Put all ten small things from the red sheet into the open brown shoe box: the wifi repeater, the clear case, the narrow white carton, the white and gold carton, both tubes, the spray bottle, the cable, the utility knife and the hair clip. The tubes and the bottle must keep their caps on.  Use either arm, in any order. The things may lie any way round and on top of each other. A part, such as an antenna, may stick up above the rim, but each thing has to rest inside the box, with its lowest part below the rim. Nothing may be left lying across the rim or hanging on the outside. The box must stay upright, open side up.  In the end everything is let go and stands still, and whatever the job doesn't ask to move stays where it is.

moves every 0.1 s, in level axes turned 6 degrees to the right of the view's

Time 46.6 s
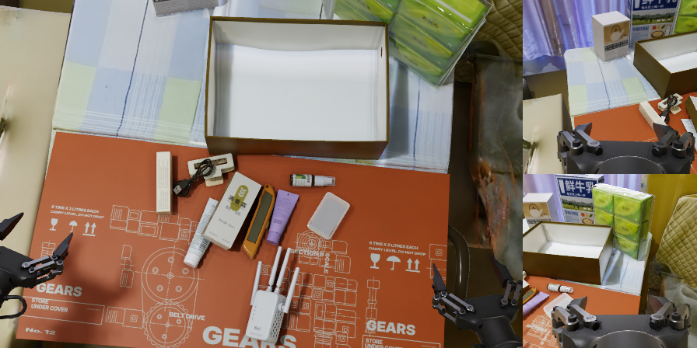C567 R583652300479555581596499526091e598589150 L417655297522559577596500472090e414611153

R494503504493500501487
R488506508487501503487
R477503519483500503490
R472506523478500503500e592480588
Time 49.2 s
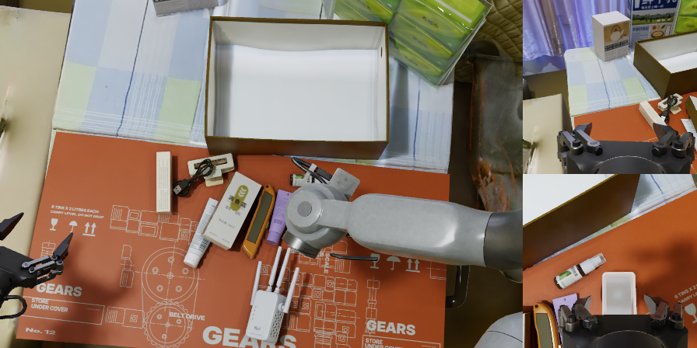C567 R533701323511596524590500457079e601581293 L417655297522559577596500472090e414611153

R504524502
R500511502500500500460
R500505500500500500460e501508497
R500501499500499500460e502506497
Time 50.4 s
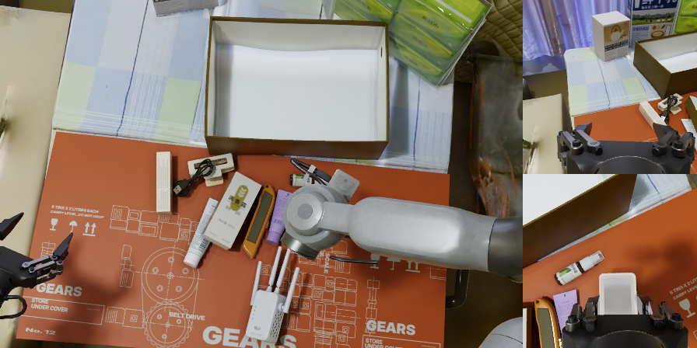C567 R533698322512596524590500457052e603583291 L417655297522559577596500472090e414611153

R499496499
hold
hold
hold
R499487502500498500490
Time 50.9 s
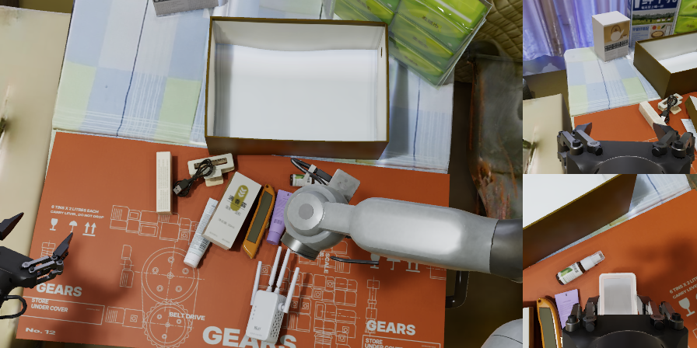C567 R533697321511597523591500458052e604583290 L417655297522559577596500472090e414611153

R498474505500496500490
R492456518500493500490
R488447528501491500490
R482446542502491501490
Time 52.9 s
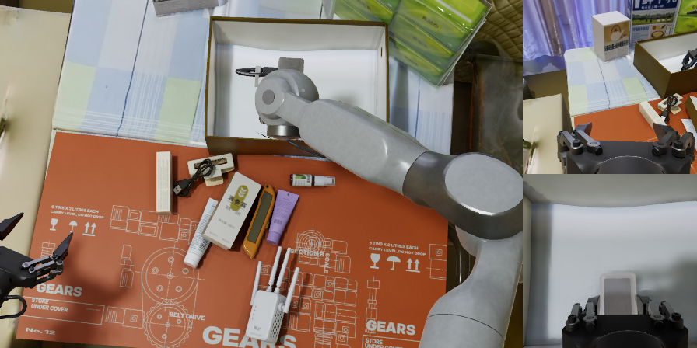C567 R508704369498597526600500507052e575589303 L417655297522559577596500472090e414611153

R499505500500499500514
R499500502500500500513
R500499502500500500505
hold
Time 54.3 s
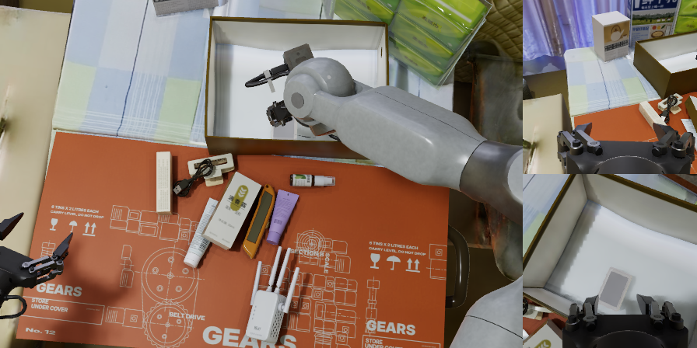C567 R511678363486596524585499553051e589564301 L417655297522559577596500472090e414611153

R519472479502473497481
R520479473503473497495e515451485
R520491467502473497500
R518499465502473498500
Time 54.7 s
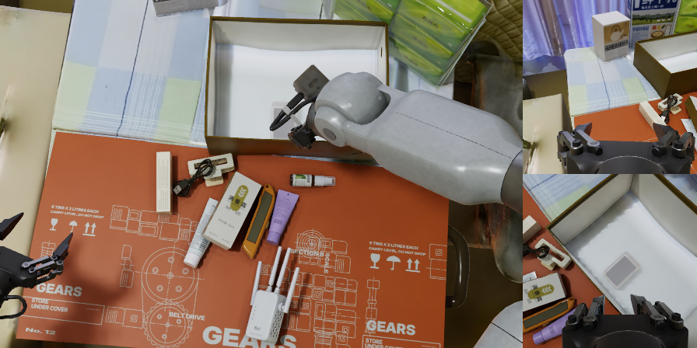C567 R516672352480596521557494582040e594547296 L417655297522559577596500472090e414611153

R517509466502473499500e509477488
R517515466501473499500e500475492
R518524476501473497500
R515530486501474497500
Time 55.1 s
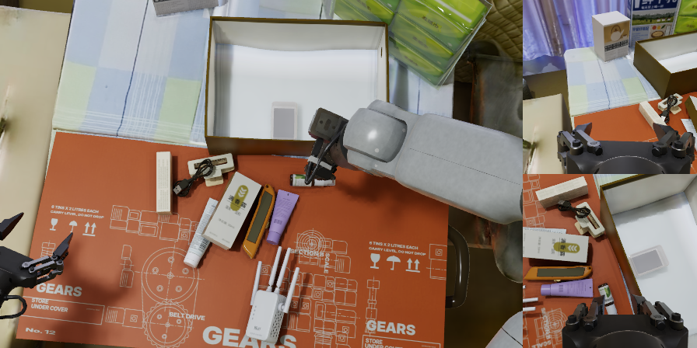C567 R521679341474595514520491597040e596542293 L417655297522559577596500472090e414611153

R511531492501478497500
R508529493501482498500
R504522493500486499500
R504518493500490499500
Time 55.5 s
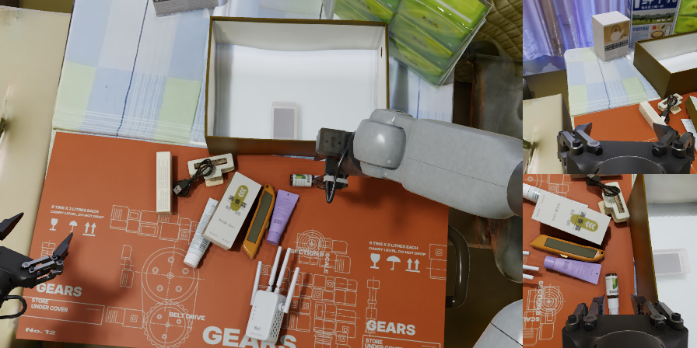C567 R524688339473596510496489599040e592544296 L417655297522559577596500472090e414611153

R501509496500495499500
R501504497
hold
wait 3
R495515499
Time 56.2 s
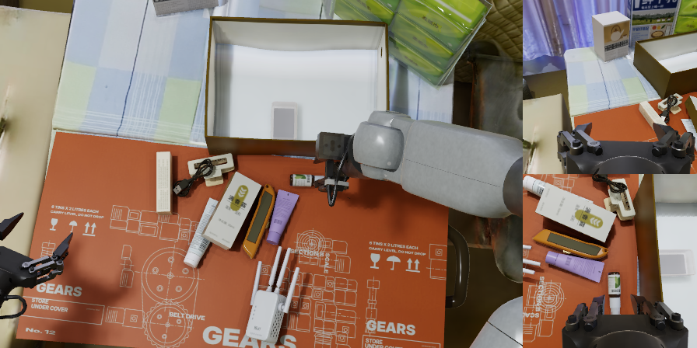C567 R524690339474596509494489599040e591546297 L417655297522559577596500472090e414611153

R491529499500498500500
R487538498
R487540500
R489532500
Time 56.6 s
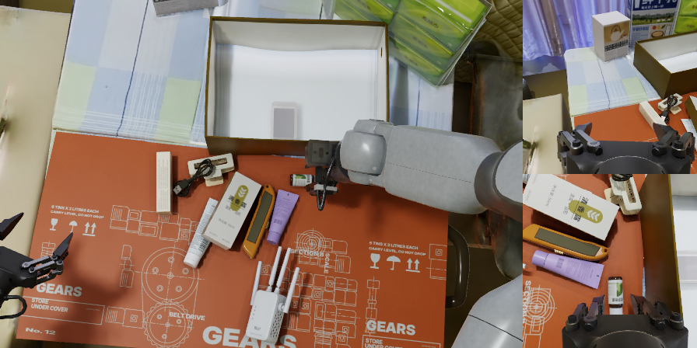C567 R521702339474596509492489599040e586554301 L417655297522559577596500472090e414611153

R492524499
R495511501500500501460
R497504500500500501460
R498500500500500500472
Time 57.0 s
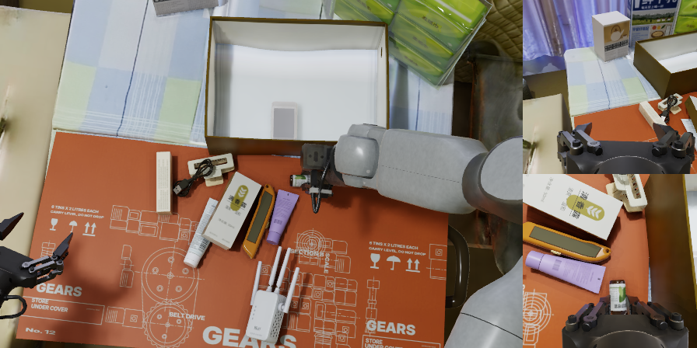C567 R519708339473596508492490599023e584559303 L417655297522559577596500472090e414611153

R499500500500500500478
R499500500500500500478
R499500501500500500478
R502488500
R505476498e516484492
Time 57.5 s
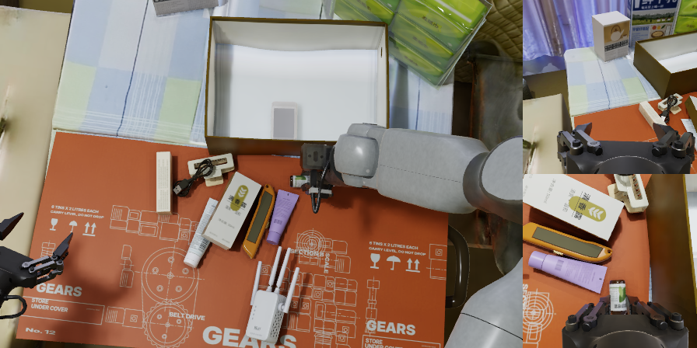C567 R520706338474596507492490599023e584558302 L417655297522559577596500472090e414611153

R507472500e518482490
R505476502
R502486502
R501494502
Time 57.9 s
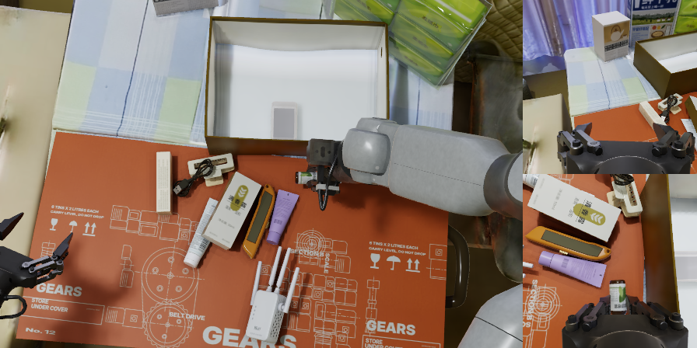C567 R522699338474596508492490599023e589553300 L417655297522559577596500472090e414611153

R500498500
hold
hold
R500499502
R500499502
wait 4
R499485501502500501490
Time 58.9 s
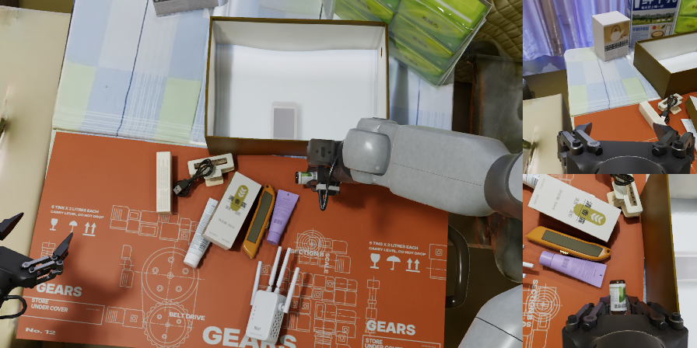C567 R522698338473596508492489599023e589551299 L417655297522559577596500472090e414611153

R499471501503500501490
R497453505505500501490
R494442509507500501490
R490441524508500501490
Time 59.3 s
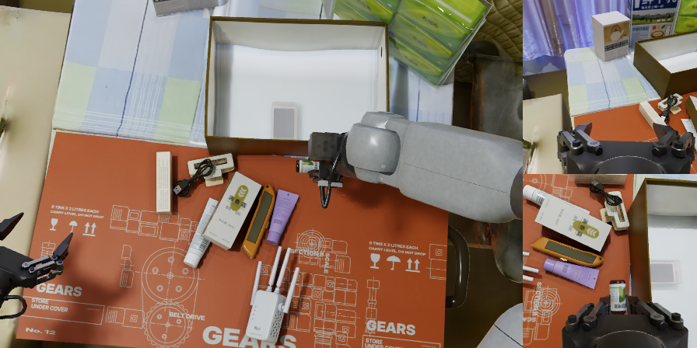C567 R521680341473595515492483598023e593542295 L417655297522559577596500472090e414611153

R488447537508500501490
R488473552508500501490e492497503
R487496560508500501490e484514514
R488522555506500501490
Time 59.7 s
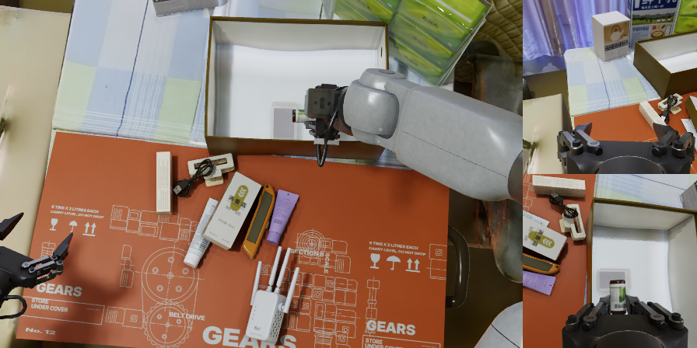C567 R516671362471592526493471595023e590541296 L417655297522559577596500472090e414611153

R487535550506500500490
R488545544506500500490
R488549539506500500490
R490547532505500500490
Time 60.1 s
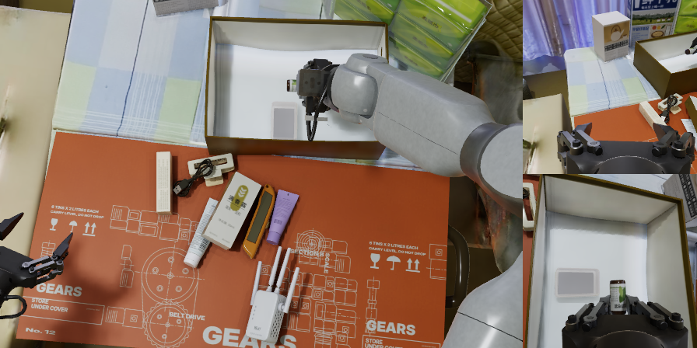C567 R513686381471589535493462592023e580555303 L417655297522559577596500472090e414611153

R490543527504500500490
R491536520
R492533514e487537504
R493525508e492530501
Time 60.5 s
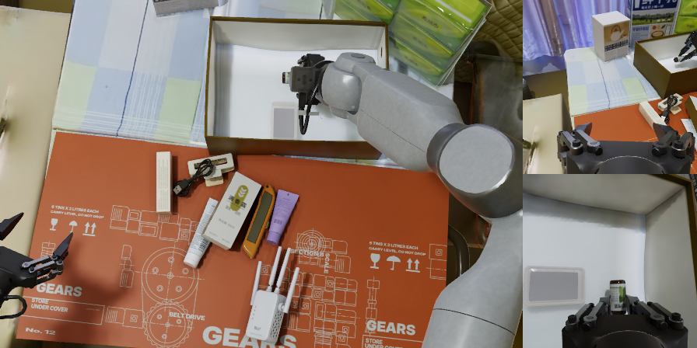C567 R510699389471588537493459591023e573568306 L417655297522559577596500472090e414611153

R494521504
R496513500500499501514
R496508498500499500514
R499504498500500500512
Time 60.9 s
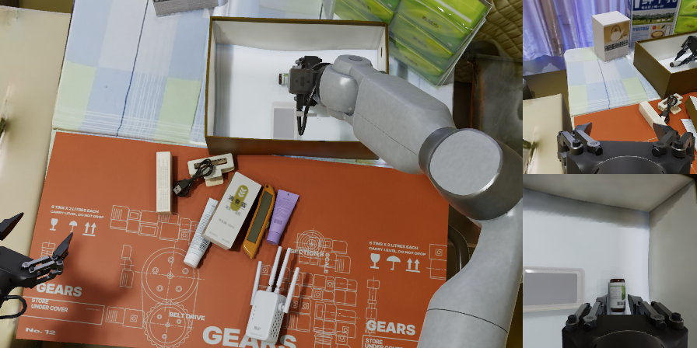C567 R509703390471588537493459591031e572573306 L417655297522559577596500472090e414611153

R499502499500500500505
R499502498
R499503497
R499503497
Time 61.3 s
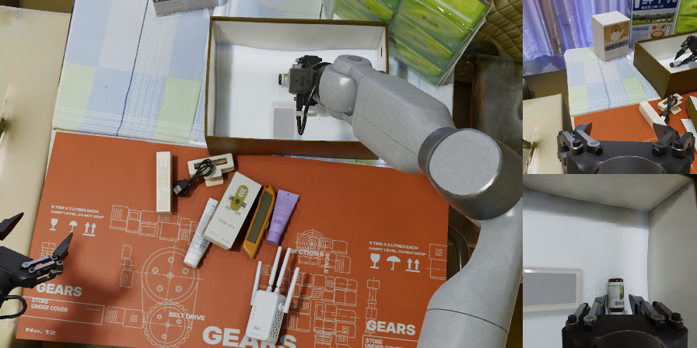C567 R509703390471588538493459591035e572573306 L417655297522559577596500472090e414611153

R499502497
R499502497
R499502498
R499502499
R499502498
R499502498
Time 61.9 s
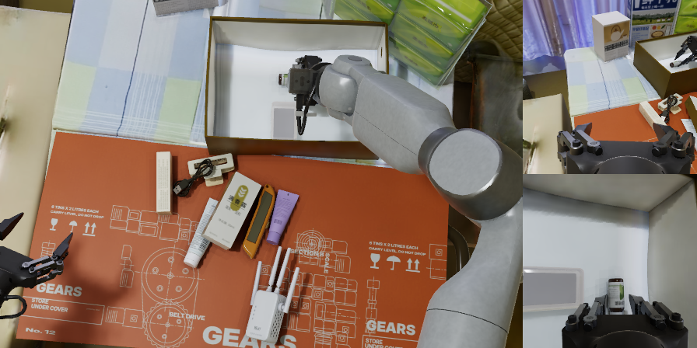C567 R509703390471588538493459591035e572573306 L417655297522559577596500472090e414611153

R499502497
R499502497
R500491490
R502479484
R499467478497508503500
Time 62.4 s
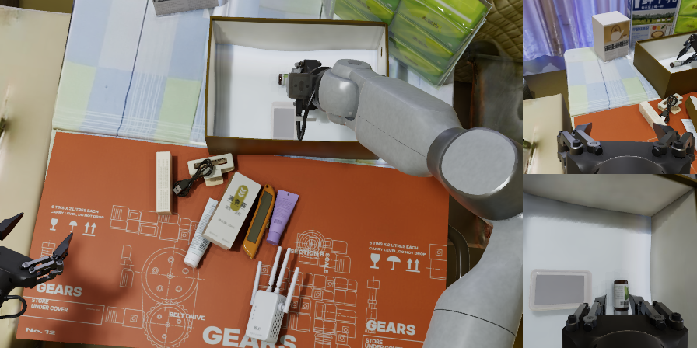C567 R510698386472588537495460591035e575569306 L417655297522559577596500472090e414611153

R496462474495516505500
R489463472494520507500
R488465473493523508500
R488468472493524509500
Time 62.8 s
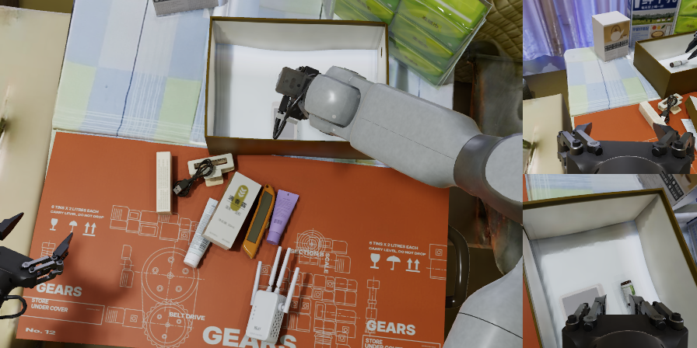C567 R508686377475589538523467592035e584562303 L417655297522559577596500472090e414611153

R488469472493524509500
R488473468492524508537e511490495
R486476466492523508537e505487497
R487481464493522507527
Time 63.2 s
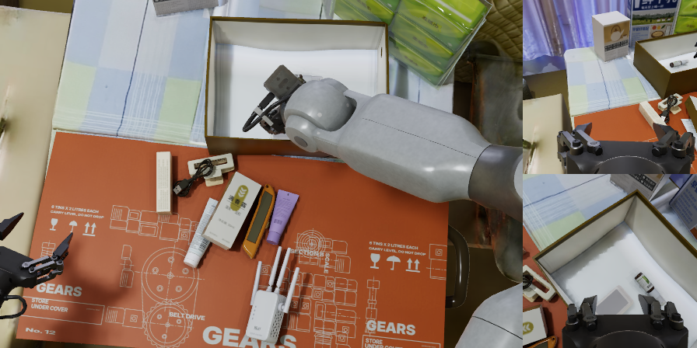C567 R504676365479591537558481580063e589559301 L417655297522559577596500472090e414611153

R487485462493523507510
R487493459492524508500e499494500
R486499456492523508500e495493502
R490503458493522506500
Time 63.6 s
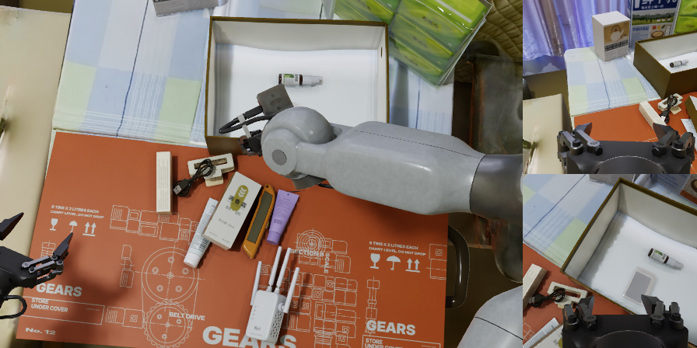C567 R499671349482592535586497551071e590559300 L417655297522559577596500472090e414611153

R489506457492523507500
R488510455491523507500
R488512455492523507500
R488514456492523507500
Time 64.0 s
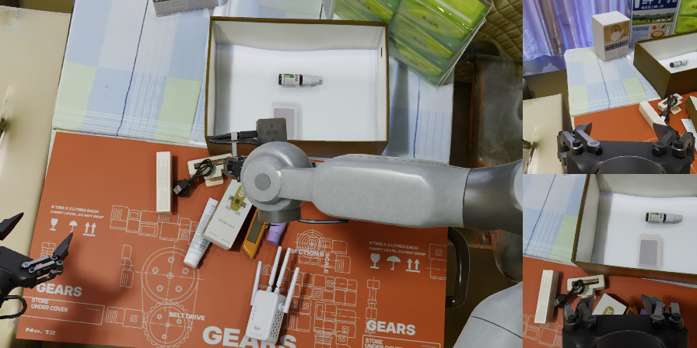C567 R496674334484593532598511517071e589565301 L417655297522559577596500472090e414611153

R488515454491522508500
R488515457491522508500e503542497
R489516458492522507500e503548494
R490518464492519506500
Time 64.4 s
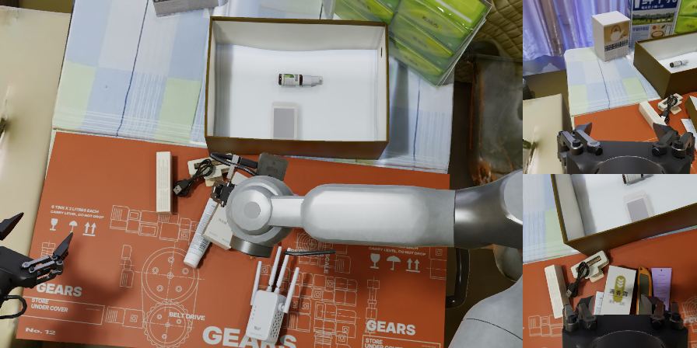C567 R492679320484595528596521483071e590579300 L417655297522559577596500472090e414611153

R490519470493515505500
R492515481495511504500e499534492
R493514484496508503500e501534491
R496509490497505502500
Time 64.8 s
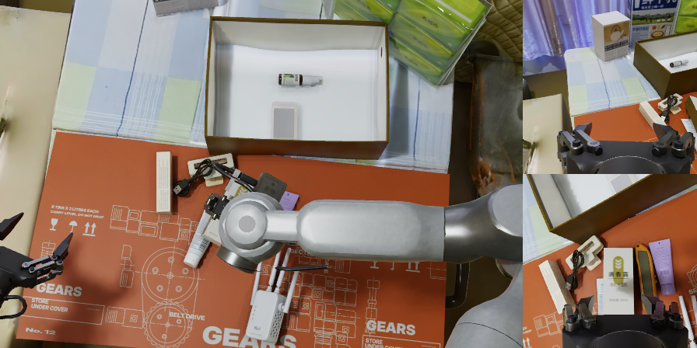C567 R489684314484595525592524468071e589590297 L417655297522559577596500472090e414611153

R499505494
R500501498
R500501498
R500501498
R500501498
R500501498
R500501498
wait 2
R498514503
R496528506
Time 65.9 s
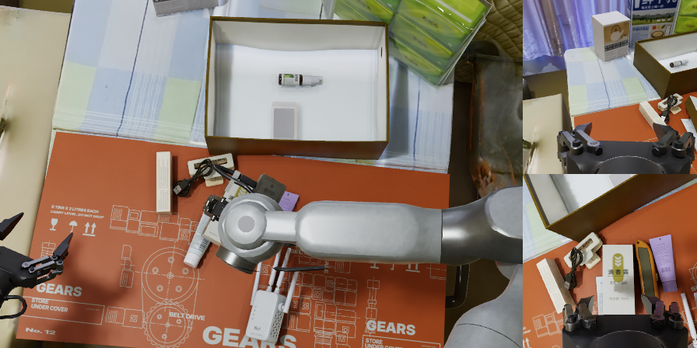C567 R488686313483595525591525467071e589592297 L417655297522559577596500472090e414611153

R496539507
R494541507e490528493
R495532506e492526493
R495523502
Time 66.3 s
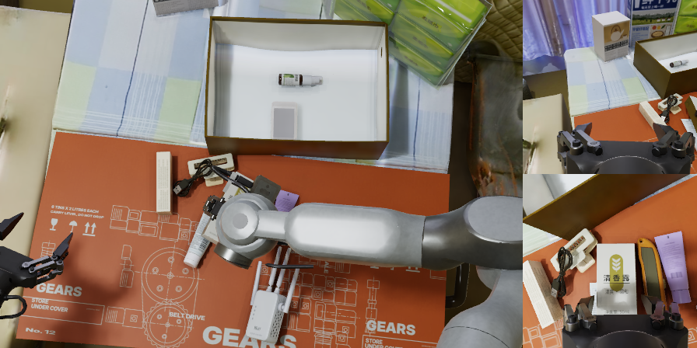C567 R487700317484596524592524467071e586601295 L417655297522559577596500472090e414611153

R496510502500500500460
R498503501500499500460
R499500501500499500460
R500500501500500500460
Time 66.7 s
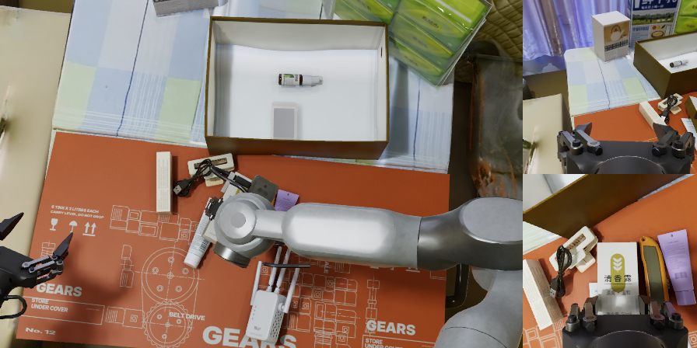C567 R486703317484596524592524468056e585602295 L417655297522559577596500472090e414611153

R500500501500500500460
R500500501500500500460
R500488501
R500475501
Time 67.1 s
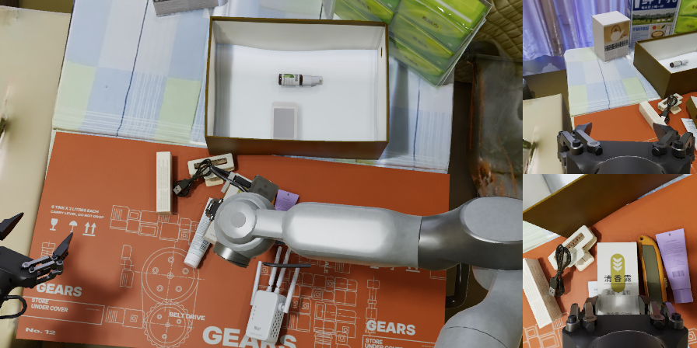C567 R487702316484596523592523468056e585602295 L417655297522559577596500472090e414611153

R498471503
R498474505e505495500
R499486504e504500498
R498494503
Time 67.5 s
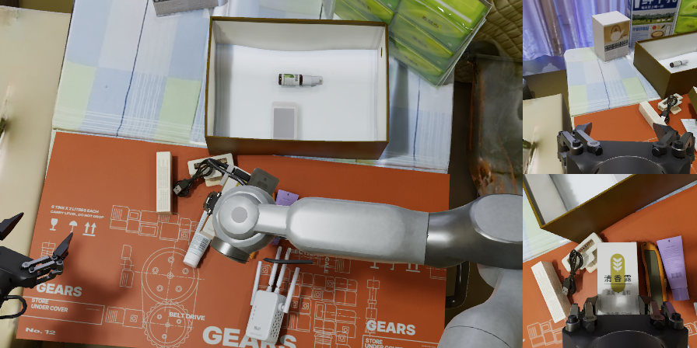C567 R486693317484596524592523468056e586599295 L417655297522559577596500472090e414611153

hold
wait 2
R503485503501499500490
R506471504501497499490
R513454513502495498490
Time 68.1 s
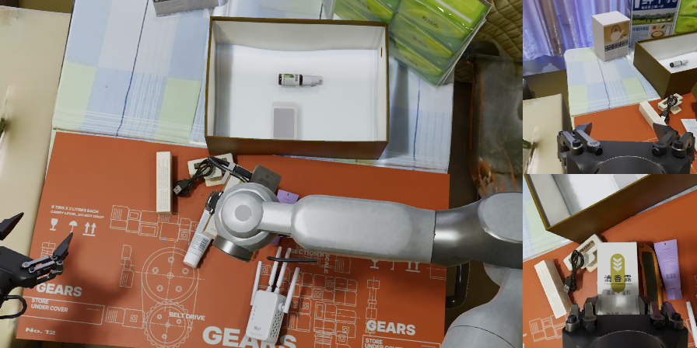C567 R488686317485596523593522471056e588595296 L417655297522559577596500472090e414611153

R520445520502494497490
R527448536503494496490
R530455548503495496490
R531470558503496496490
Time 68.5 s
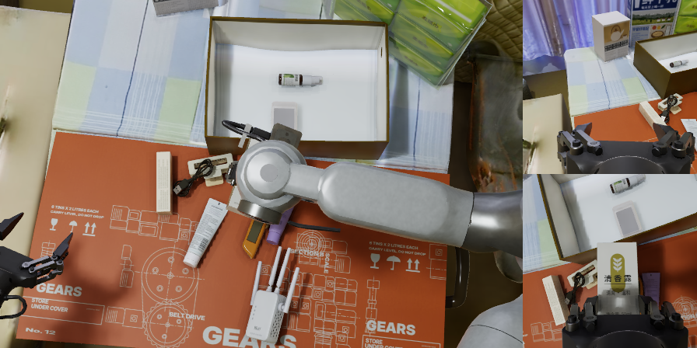C567 R497670326487597522596517480056e594585296 L417655297522559577596500472090e414611153

R530479565503496496490
R529489565502495496490
R527491566502495496490
R529498565502496496490
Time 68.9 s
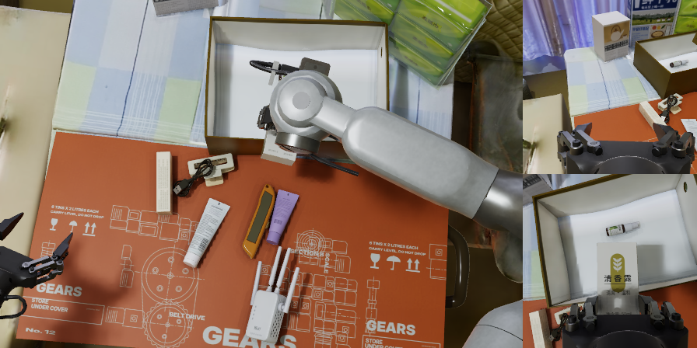C567 R509665354491597524599511491056e596578297 L417655297522559577596500472090e414611153

R528502564502496496490
R533516555501495496490
R535526549501495496490
R537542529501495495490
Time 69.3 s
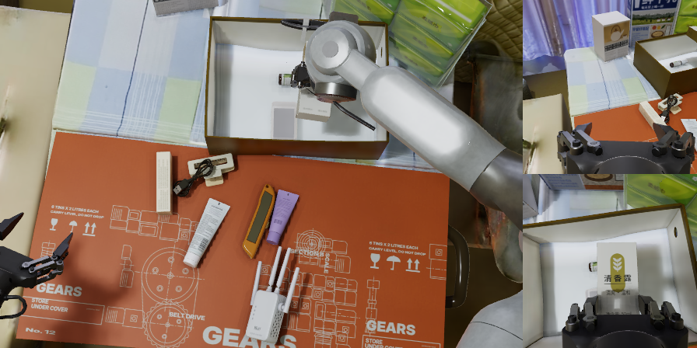C567 R520670373493597525600507499056e593578298 L417655297522559577596500472090e414611153

R535553512501495495490
R528555496499495496490
R526550491499496496490e502504498
R517541491500497497490e499499501
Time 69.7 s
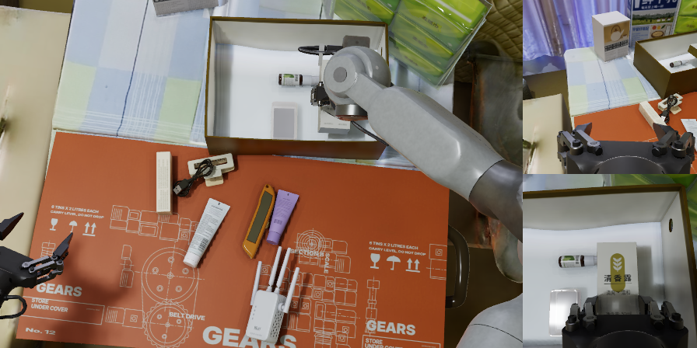C567 R532692374497597526600502507056e594584297 L417655297522559577596500472090e414611153

R515533494500498497490
R506523499
R503521499
R500512500500500500514e493495505
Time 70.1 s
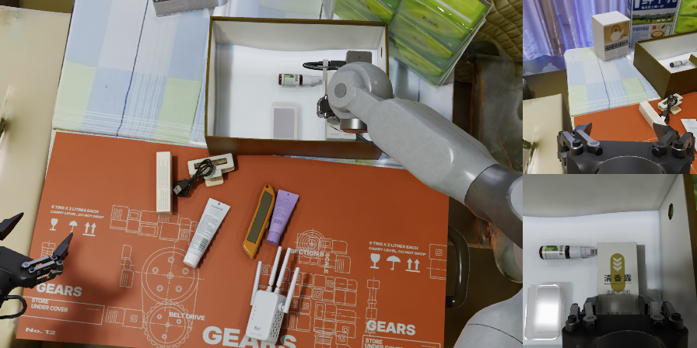C567 R535701373498597526600500508056e593585297 L417655297522559577596500472090e414611153

R500506499500500500514e494489505
R500499502501500499512
R500498503501500500505
hold
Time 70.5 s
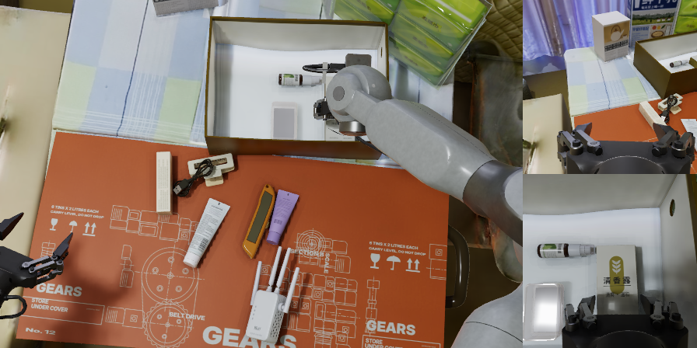C567 R535702373498597526600500507068e592583298 L417655297522559577596500472090e414611153

hold
hold
hold
R499486497
R497473493
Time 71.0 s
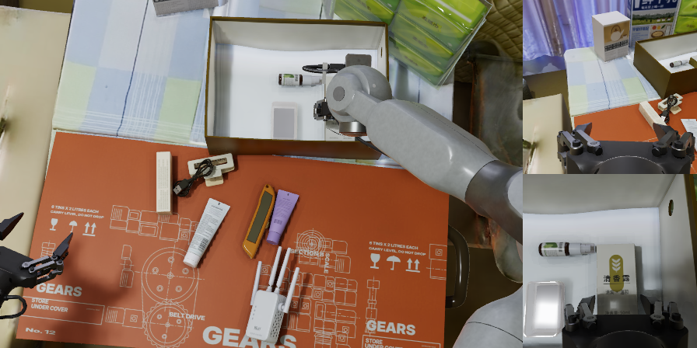C567 R535701373498597526600500508068e592582298 L417655297522559577596500472090e414611153

R487457487500502501500
R480447482500504501500e509469499
R471445475501504502500e506469499
R471447472502505501500
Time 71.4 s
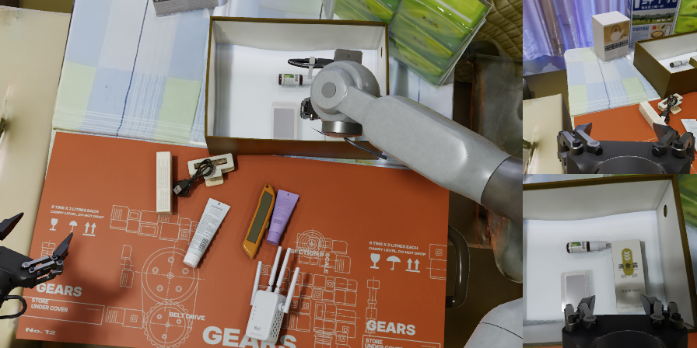C567 R527681364499597526600500501068e596572297 L417655297522559577596500472090e414611153

R470464459501505501475
R468478450500505502475
R469498441499505502481e501515499
R471508441500505502495e497523500
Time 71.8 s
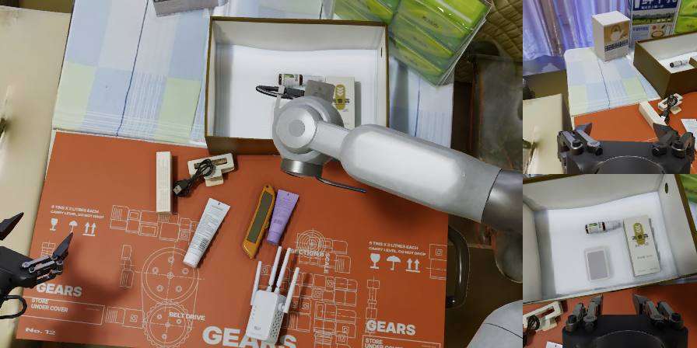C567 R516673345500596528600502491045e596571297 L417655297522559577596500472090e414611153

R471519436499505502500
R472520436498504501500
R473521439498503501500
R474522442499504501500
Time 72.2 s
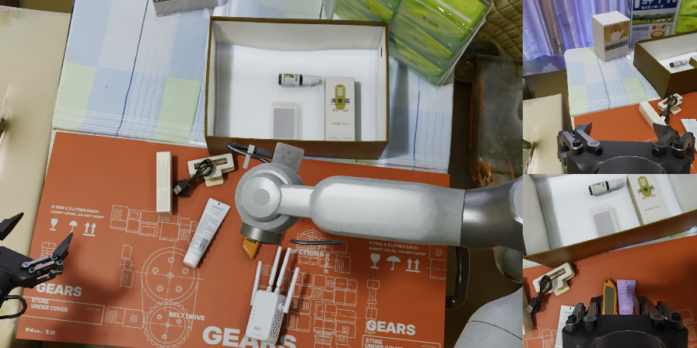C567 R507680323501596528598504482045e591579299 L417655297522559577596500472090e414611153

R478523451499503501500
R480523459498502501500
R487521474
R491518482499501500500
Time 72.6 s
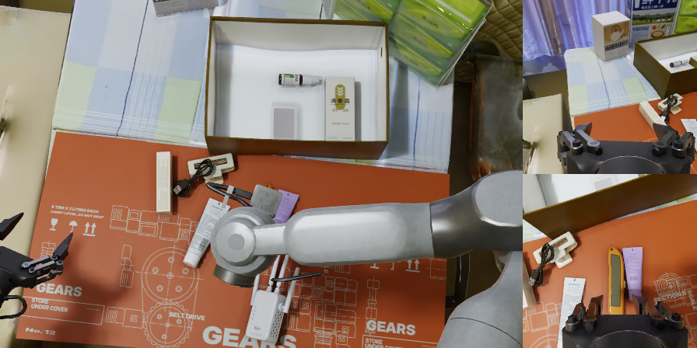C567 R500688310501596527597505478045e584586301 L417655297522559577596500472090e414611153

R495511491e491502503
R497505495e495498503
hold
hold
